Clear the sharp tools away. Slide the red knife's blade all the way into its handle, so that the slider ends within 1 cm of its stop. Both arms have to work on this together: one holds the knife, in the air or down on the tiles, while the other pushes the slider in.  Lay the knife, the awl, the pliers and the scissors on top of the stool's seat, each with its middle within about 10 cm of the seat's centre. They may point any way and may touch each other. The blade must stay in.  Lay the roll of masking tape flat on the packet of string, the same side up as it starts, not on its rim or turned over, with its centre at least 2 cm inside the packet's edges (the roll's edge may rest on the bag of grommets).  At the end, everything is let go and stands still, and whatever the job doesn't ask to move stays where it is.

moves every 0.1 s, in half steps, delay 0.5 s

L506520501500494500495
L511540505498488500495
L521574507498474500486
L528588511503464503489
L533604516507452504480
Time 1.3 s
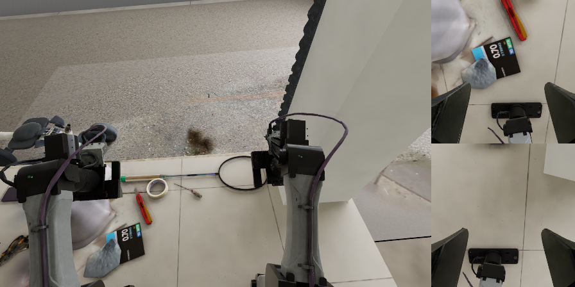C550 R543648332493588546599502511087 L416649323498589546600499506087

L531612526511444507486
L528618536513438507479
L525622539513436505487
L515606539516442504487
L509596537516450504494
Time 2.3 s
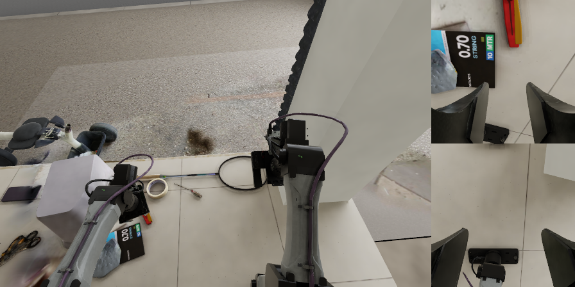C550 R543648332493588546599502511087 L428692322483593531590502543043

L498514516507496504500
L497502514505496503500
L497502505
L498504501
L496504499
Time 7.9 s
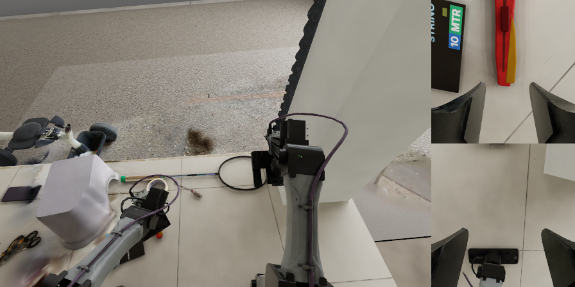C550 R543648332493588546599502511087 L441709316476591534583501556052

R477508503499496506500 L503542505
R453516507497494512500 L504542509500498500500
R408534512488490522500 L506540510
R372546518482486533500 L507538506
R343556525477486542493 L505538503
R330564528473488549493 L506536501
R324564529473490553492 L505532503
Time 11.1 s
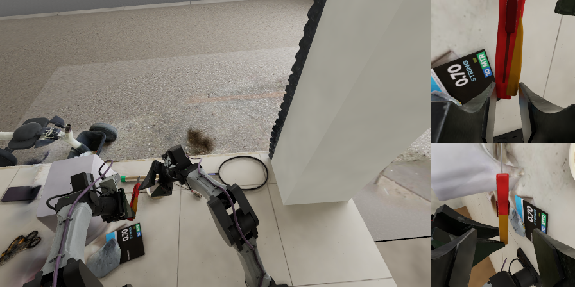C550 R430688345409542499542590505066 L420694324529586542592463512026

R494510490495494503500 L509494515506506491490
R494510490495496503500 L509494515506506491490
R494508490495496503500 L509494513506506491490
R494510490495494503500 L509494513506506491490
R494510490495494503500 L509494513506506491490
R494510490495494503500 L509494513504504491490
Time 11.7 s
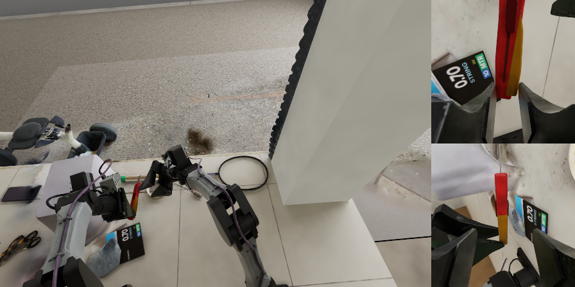C550 R430688345409542498542590505066 L420693325531585542592462510026

R494510490495494503500 L509496513504504491490
R494510490495496503500 L509494513504504491490
R496508493495496503500 L509494513504504491490
R496504493 L509494513504504491490
R496502493 L509494513506504491490
R497504495 L509496515506504491490
R497504495 L507496512504504491490
R497504495 L508496510504504493490
R497504495 L506496510504504493490
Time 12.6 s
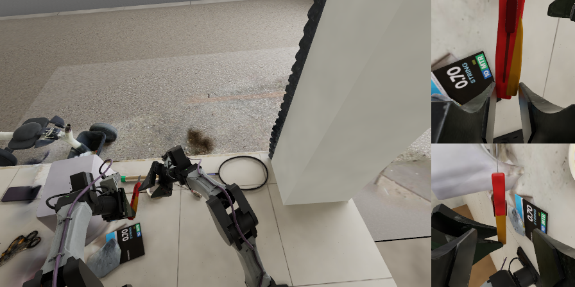C550 R430689345409542497542591505066 L420693325531585542592462510026

R497504495 L506496510503504495490
R497504495 L506496510503504495490
R497504495 L506496510503504495490
R497504495 L506498508503504495490
R499504496 L506498508503504495490
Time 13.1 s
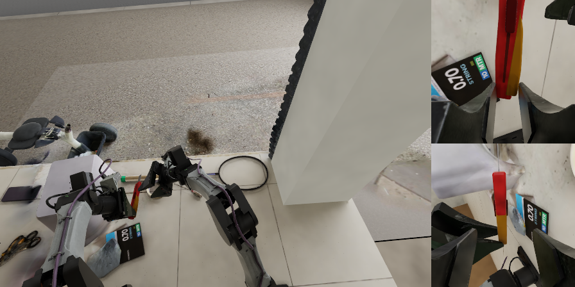C550 R430689345409541497541591505066 L421693325532585542591460509026

R499504496 L507498506503504495490
L505498505503502495490
L505498505
L505498505
L505500505
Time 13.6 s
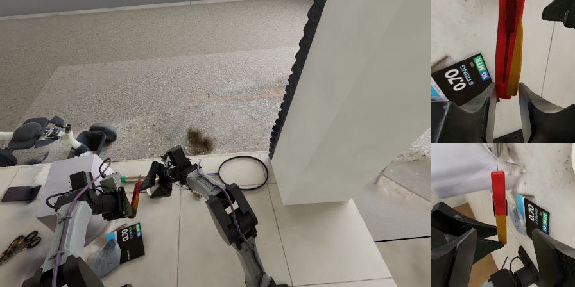C550 R429689344409541496541591504066 L421693326533584543591460509026

R484502500506502501500 L505500505
R467502500509506504500 L503500505
R456508502510506502487 L503500505
R451514506506506501487 L505500505
R457516516506508499485 L505500505
R459510525506510499493 L505500505
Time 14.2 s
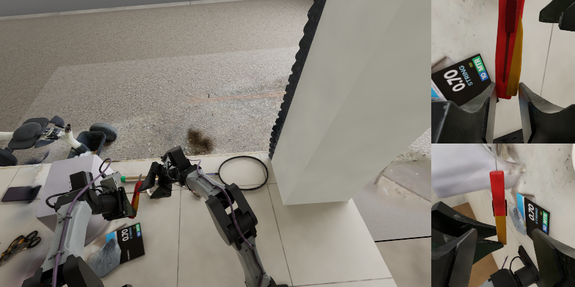C550 R429689344409541496540591504066 L421693326534584543591459508026

R468490529510510502495 L505500505
R478474530512510503500 L505498505
R487472528512508503500 L503500505
R491474529512508503500 L501500504
R491472527512506503500 L501500504
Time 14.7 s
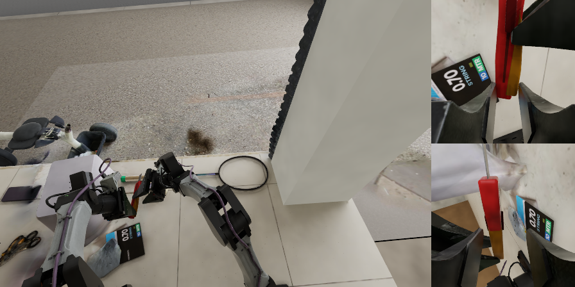C550 R422695340409541494540591504049 L421693326534584543591459508025

R491474527510506502500
R491474527510506502500
R492476525510506502500
R492480523510506502500
R494480523508506502500
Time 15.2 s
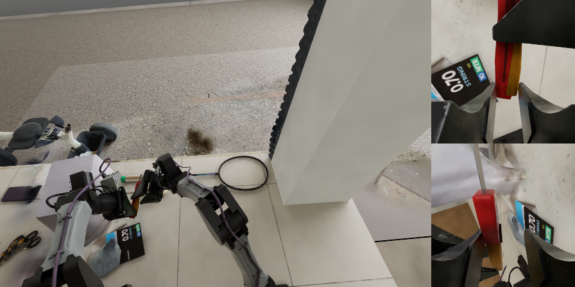C550 R420696340409541495541591504046 L422693326535583543590458508025

R494480523508506502500
R494480523508506502500
R494480523508506502500
R494480523508506502500
R495484519508506502500
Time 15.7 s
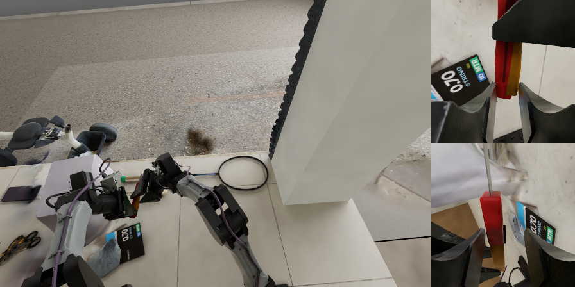C550 R420695341409540495540592504046 L422693326535583543590458508025

R498490516506506501500
R500496510
R501496506
R501496506
R501496504
R501496504
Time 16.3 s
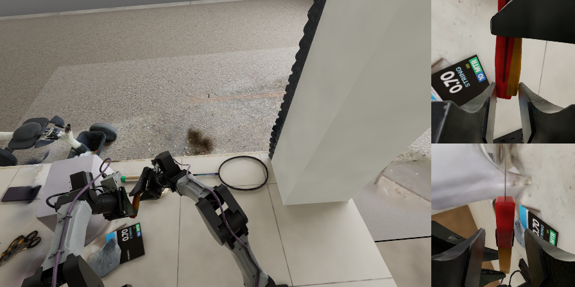C550 R419693343408540497539592506046 L422693326536583543590457508025

R501496504
R501496504
R501496504
R501496504
R505494503502500500494
R509490504502500500494
R510492502500500500488
R506492499500500500488
R505492497500498500488
R505492497500498500488
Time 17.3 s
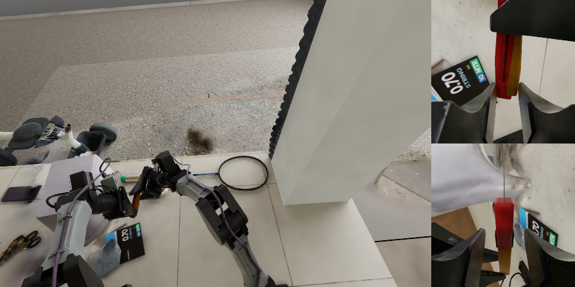C550 R418693343408540499539592506045 L422693327535583544590458507025

R505492497500498500488
R505492497500498500488
R505492497500498500490
R505492495500498500494
R505492495500498500494
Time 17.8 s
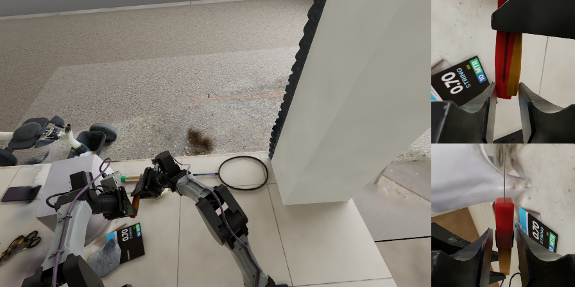C550 R418693343408540499539592506026 L422693327535583544590458507025

R504492483500498500494
R506492468500498500504
R508494452
R510494441
R509490430 L499498504
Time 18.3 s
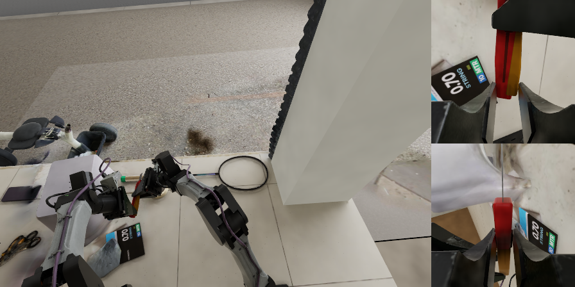C550 R418693343408540499540592506019 L422693327535583544590458507025

R508490428 L496498507
R507490430 L496498507
R507490430 L496498507
R505490446 L496498507
R506490460 L496498507
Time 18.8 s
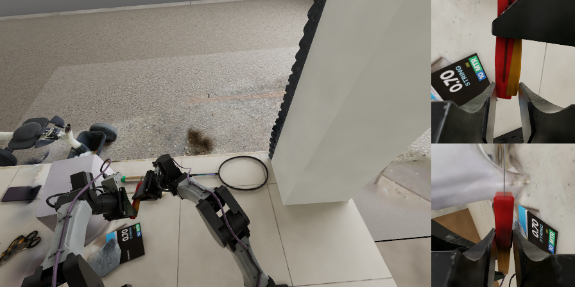C550 R419694340408539500539592506019 L422693326536583542590457507025

R505488489 L496498507
R504488509 L496498507
R504486509500496500524 L496498507
R503488505500496500524 L497498505
R502492492498494500517
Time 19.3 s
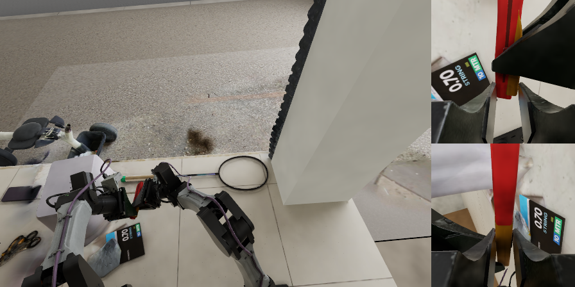C550 R419694332408540501540592506019 L422693325537583542590457507025

R504500491496494499500 L503502488
R505500489496494499500 L503502488
R505500489496494499500 L503502488
R520492493496494499500 L503502488
R538484495496494499500 L503502488
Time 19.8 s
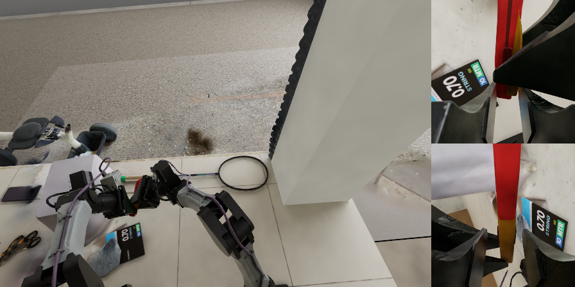C550 R419692333408539502539592507042 L421693328535582545590458506025

R564472499497494497500 L503502488
R586460501499494498500 L503502488
R584452492500492500500 L503502488
R575450481502492500500 L503502488
R546466472500490500500 L503502488
R529484468498490500500 L502502490
R517494465496490499500 L502502492
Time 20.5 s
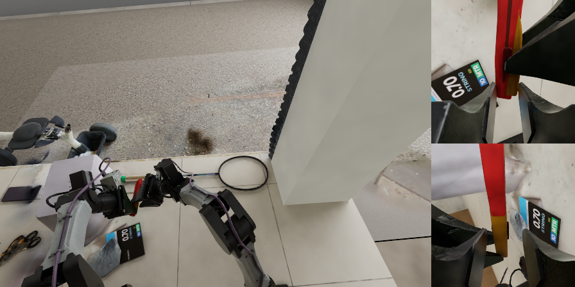C550 R423692336408540502540592505042 L421693328535582545590458506025

R516494467496490499500 L501500494
R515492471496492499500 L501500496
R513492470498492500500 L501500496
R513492472498492500500 L499500496
R513492472498494500500 L501500496
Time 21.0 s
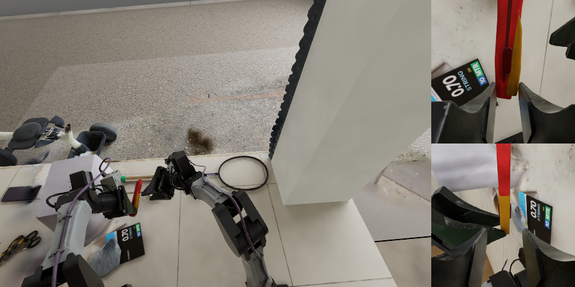C550 R433686340408539503539592506042 L421693328535582545590457507025

R513492472498494500500
R515492473498494500500
R513488474498494500500
R513488474498494500500
R512488476498494500500
R512488476498494500500
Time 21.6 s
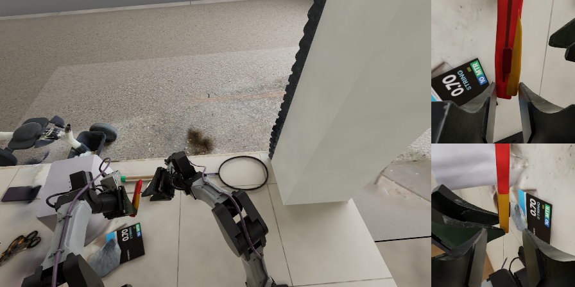C550 R433687339408539502539592506042 L422693327536582544590457507025

R513488474498494500500
R512488476498494500500
R512488476498494500500
R512488476498494500500
R512488476498494500500
R512486476498494500500
R512488478500494500500
R508488483
R505494487
R505498487
R505496487
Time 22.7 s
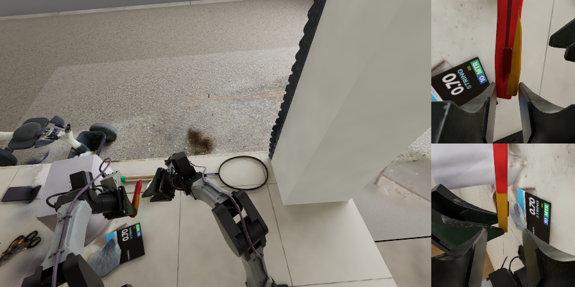C550 R433687338408540502540592506042 L421693327535583544590458507025

R526488488 L488478499499492504490
R544478488 L478454499500484508490
R583462488501498494500 L461406501500470516490
R613448491505498487500 L448368504501458523490
R643444488513498470500 L428346501498444526490
R656448477517496457500 L414346489491436527490
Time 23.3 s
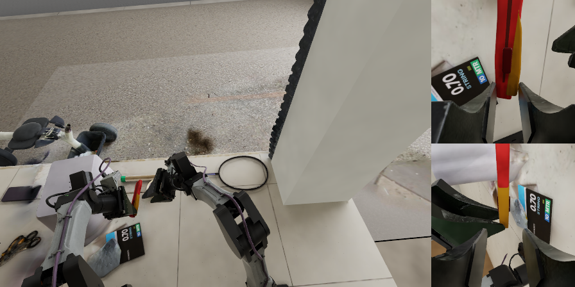C550 R434686337408540500540592506042 L421693327535583544590458507025

R661452472518496445500 L384376476483426527490
R668456471519500439500 L361408470477422527490
R675464467518502434500 L335468468470420523490
R682470464517504432500 L318504468468422523490
R682468464517506432500 L332536471470432520490
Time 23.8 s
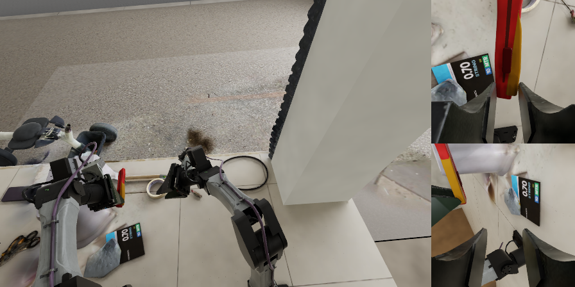C550 R452678337411546504546588510042 L413670329515584552592469523025

R682464464517508432500 L349546477476440521490
R684462465517510432500 L391560490480460514490
R683458467517512432500 L417568502485476509490
R683458467516514434500 L443574513491488504490
R681456468516516434500 L460578519493494502490
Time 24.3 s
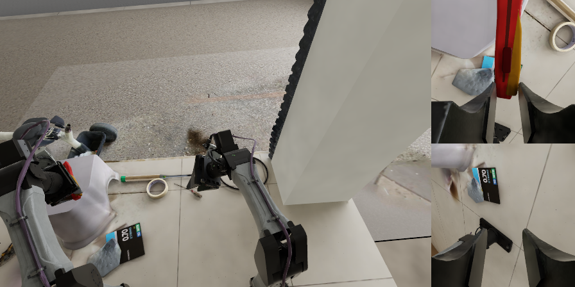C550 R482665337430569517571567520042 L387652324477587544576488564025

R668458469517516438500 L470566523497496503490
R655458472520516443500 L471554524501498506490
R623468477511512453500 L474542522504498509490
R597472481503508464500 L477540519504498509490
R561482488498504475500 L478540515501496506490
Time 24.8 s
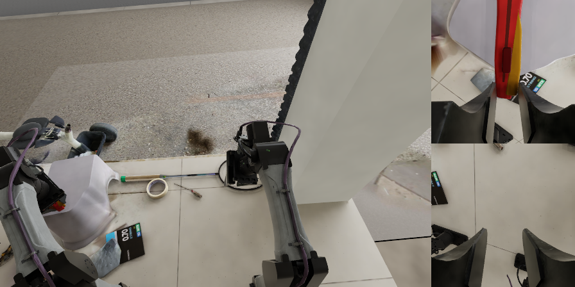C550 R515655336461585536592534519042 L374662320468590528563498577025

R535494490494500482500 L476538513497496503490
R520508493493500488500 L476538513495496503516
R516508496492502492500 L479538509494496501516
R515508498494502492500 L479538509494496501514
R513508499493502494500 L479530511496496501500
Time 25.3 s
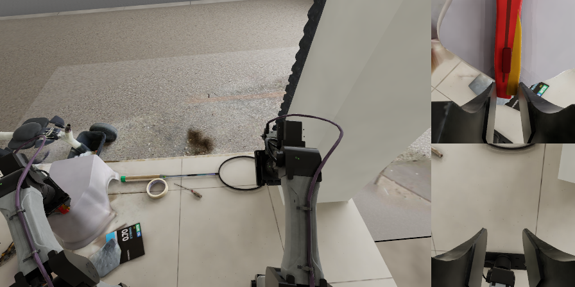C550 R539647333487586549599508512042 L373668320467590529563498578025

R513508499493502494500 L479528511495496503500
R513508499493502494500 L479528511495496503500
R513508499493502494500 L479528511495496503500
R513508499493502494500 L479512511495496503500
R513508499493504494500 L479496511
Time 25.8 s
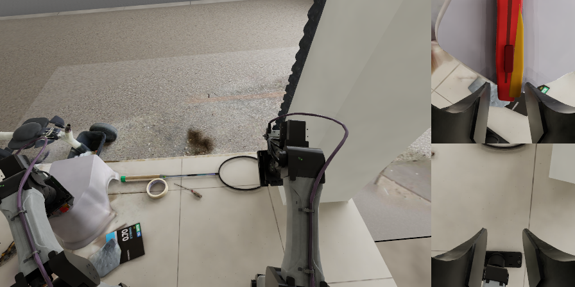C550 R541647332490587549599505513042 L373669320467590529563498578040

R513508499493504494500 L479494511
R513506499495502495500 L484496508
R510506500495502495500 L491502502
R510506500495502497500 L494504501
R508506500495502497500 L494504501
R508504500495502497500 L494504501
R508504500495502497500 L493504502
R508504502497502497500 L493504502
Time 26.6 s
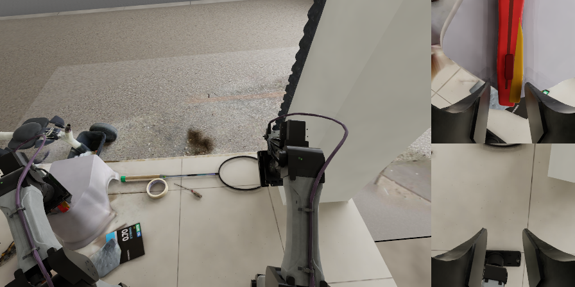C550 R541647332491587548599504513042 L371668322465589529563499578040

R508504502 L491504502
R508504502 L493504502
R510504502 L493504502
R508504502 L493504502
R508504502 L493504502
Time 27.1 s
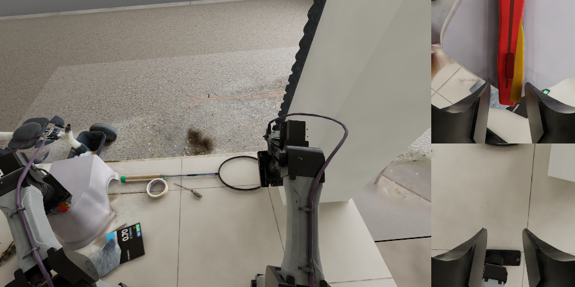C550 R541647332491587547599504513042 L371668321465589529563499578040

R508504502 L493504502
R508504502 L493504502
R508504502 L495504503
R508504502
R508504502
R508504502
R506502501
R504502501
hold
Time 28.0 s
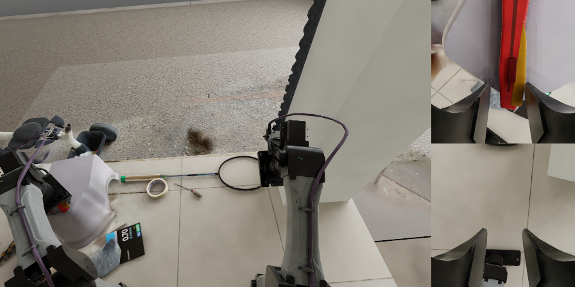C550 R541647332491588547599504513042 L370669322465590527562501579040

hold
hold
L500474500504500501500
L500450500505500503500
L515414506509500506500
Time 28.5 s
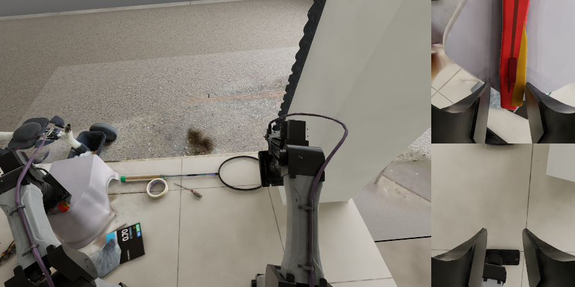C550 R542648332492588547599503512042 L370669322465590527562501579040

L531398508511500507500
L585434521506496501500
L631482530499492496500
L664526536494488492500
L667536531497482495500
L654538526502476499500
L644540525506472499500
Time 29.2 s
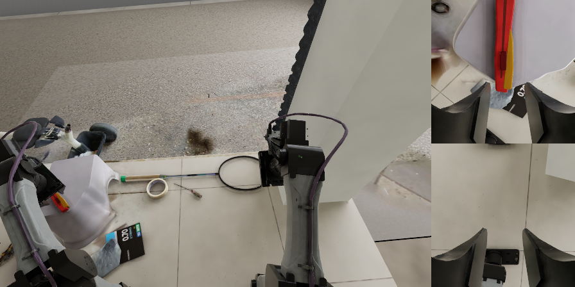C550 R542648332492588547599503512042 L372654325460585534562499578040

L635550527508470502500
L632560533508470502500
L628576540506470501500
L626590548506470501500
L625598551504472501500
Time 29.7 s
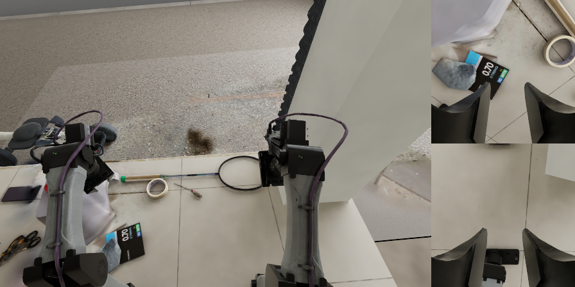C550 R542648332492588546599503512042 L406659337464588531564500577040

L629594554506474501500
L630588559508474500495
L633578564513474499495
L618578558515476499500
L600584547512478501500
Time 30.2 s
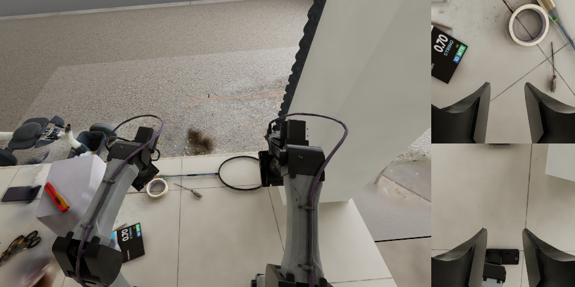C550 R542648332492588546599503512042 L438672345462588529558498581040

L563592530501482504500
L537594526497486505500
L513584515494490507500
L500572508494494507500
L497544505497496505500
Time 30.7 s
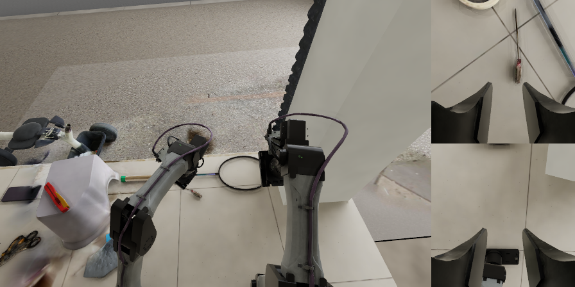C550 R542648332492588546599503512042 L468691356460587528551496586036

L495524503
L494516499
L494512499
L494510499
L494510499
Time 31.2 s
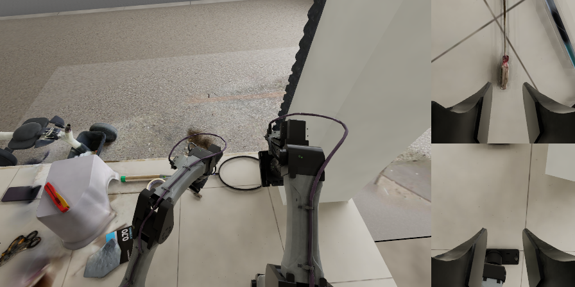C550 R542648332492588547599503512042 L475707360457587522545500589036

L494510499
L494510499
L494510499
L494510499
L494506499
L496502499
L496502499
L496502499
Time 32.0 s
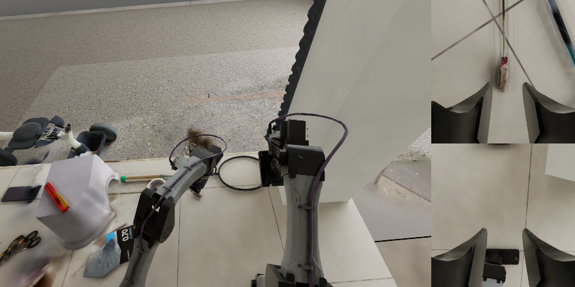C550 R542648332492588547599503512042 L476709360456587522544500590036

hold
hold
L496502499
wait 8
L502516492500506500500
L503530488500512500500
L503536488500514500500
L508520500503514497500
L514502512507510496500
L512498509507508496500
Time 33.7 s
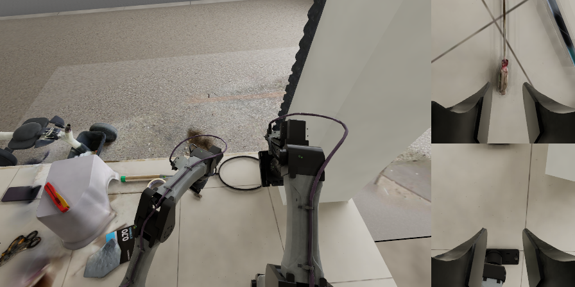C550 R542648332492588547599503512042 L475710360455587521544501590036

L512504503503506497500
L513512499501506496500
L513518497
L512526495499504496500
L513532491497502495500
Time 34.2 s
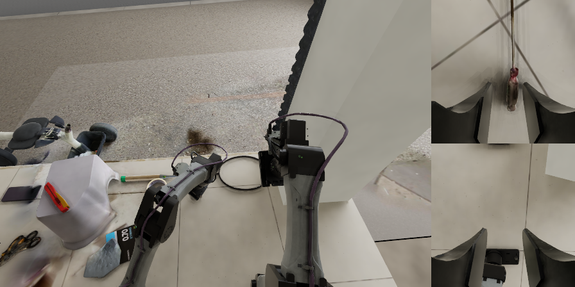C550 R542648332492588547599503512042 L474719358454586520548505587035

L513540489493502494500
L511540490493502494500
L511540490493500494500
L511538490493500494465
L511538490493500494465
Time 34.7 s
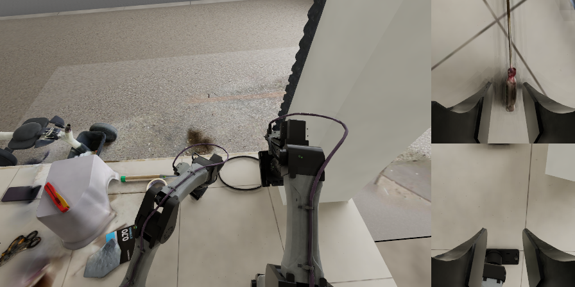C550 R542648332492588547599503512042 L474719358452585523550505587035

L506538483489500495483
L503538480487500495488
L505538481487500495488
L505538481487500495488
L499516485489500495490
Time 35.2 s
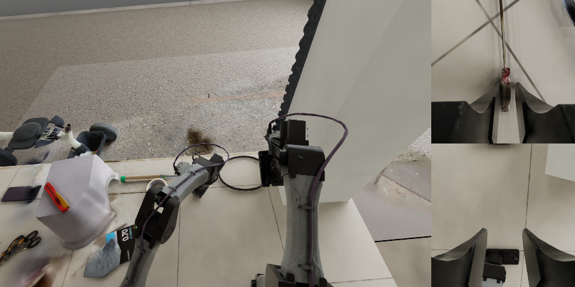C550 R542648332492588547599503512042 L475719359453585525550502587015

L496492491491500494490
L498452491496500493490
L502414492500502490490
L502396492502502490490
L504386493505502489490
L502402490505502489490
L501418488502502490490
L499438487500502490490
L501446488500502492490
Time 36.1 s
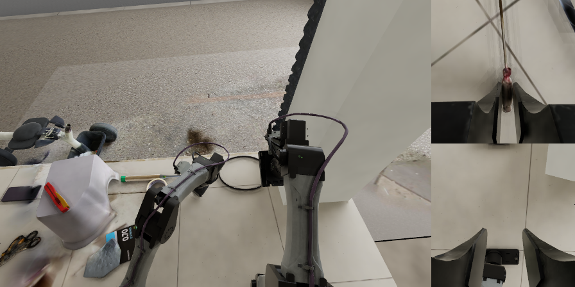C550 R542648332492588547599503512042 L475717360453585525550502587013

L502448490502502490490
L504448493502502490490
L504448493502502490490
L504448493502502490490
L504448493502502490490
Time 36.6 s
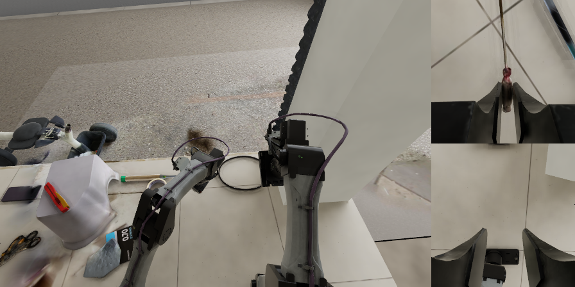C550 R542648332492588547599503512042 L475710360454585526550501587013

L504448493502502490490
L504448493502502490490
L503452495504502491490
L502462499504500493490
L500482500
hold
L499506498
L498506500
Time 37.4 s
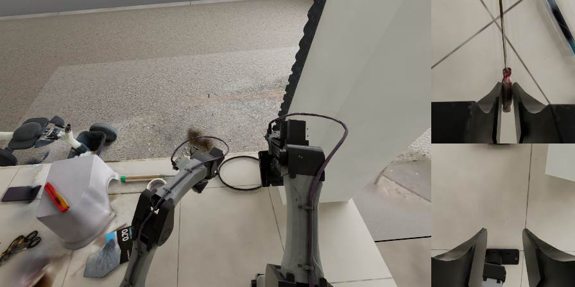C550 R542648332492588547599503512042 L475707359455585526550500586013

L498506500
L498506501
L498506501
L498506501
L498506501
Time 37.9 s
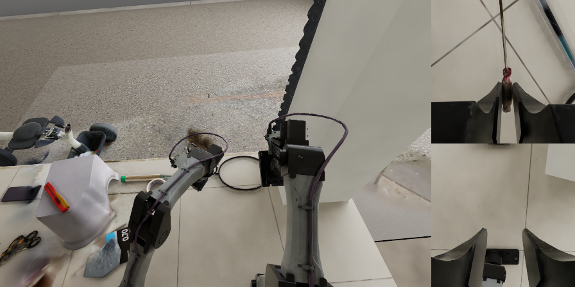C550 R542648332492588547599503512042 L476703359457586528551497586013

L498506501
L500506502
L500506502
L500506500
L500506500
L475492502500498500490
L450478502500494500490
L410448498501492502490
L385422492503492503490
L366402484503494505490
L359396480502496507490
L355402477498496508490
L354410474495498511490
